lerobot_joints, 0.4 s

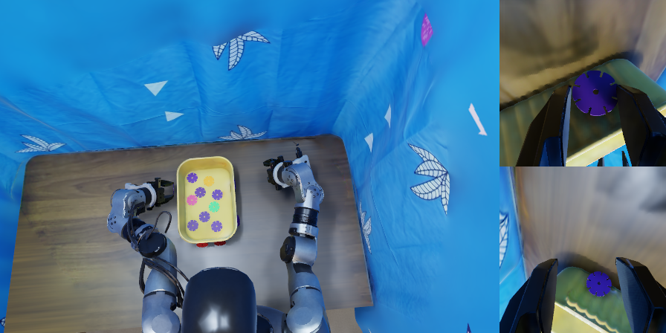R joints -69 -8 -38 48 94 36 -71, 405 -91 70, 37 40 -84, -86 -20 -47, 38. L joints -79 18 107 44 -36 68 71, 370 186 44, 38 -47 -80, 89 -4 45, 30. Camera 75 -44 1091, 32 0 -95, -4 -100 -1
{"right_j1.pos": -69.3, "right_j2.pos": -7.6, "right_j3.pos": -37.5, "right_j4.pos": 47.6, "right_j5.pos": 94.4, "right_j6.pos": 35.7, "right_j7.pos": -70.5, "right_grip.pos": 47, "left_j1.pos": -78.9, "left_j2.pos": 18.2, "left_j3.pos": 106.6, "left_j4.pos": 44.5, "left_j5.pos": -36.1, "left_j6.pos": 68.4, "left_j7.pos": 71.1, "left_grip.pos": 37}

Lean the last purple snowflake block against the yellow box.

{"right_j1.pos": -69.3, "right_j2.pos": -7.6, "right_j3.pos": -37.5, "right_j4.pos": 47.6, "right_j5.pos": 94.4, "right_j6.pos": 35.7, "right_j7.pos": -70.5, "right_grip.pos": 47, "left_j1.pos": -79.7, "left_j2.pos": 19.4, "left_j3.pos": 106.1, "left_j4.pos": 47.1, "left_j5.pos": -35.9, "left_j6.pos": 66.9, "left_j7.pos": 70.5, "left_grip.pos": 32}
